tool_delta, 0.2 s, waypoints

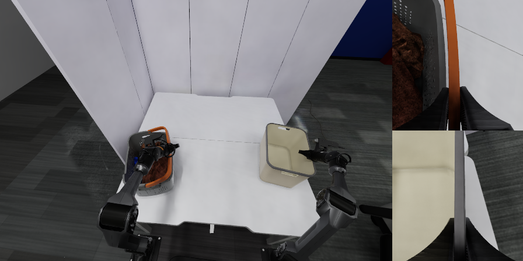R 672 782 506, 12 77 62, 96 8 -28, 5. L -150 729 504, 17 76 63, 93 -34 16, 10. Camera 960, 0 75 66, 100 -1 0

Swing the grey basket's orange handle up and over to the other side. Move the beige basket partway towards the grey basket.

R503501497499501499495 L506500489492500495490
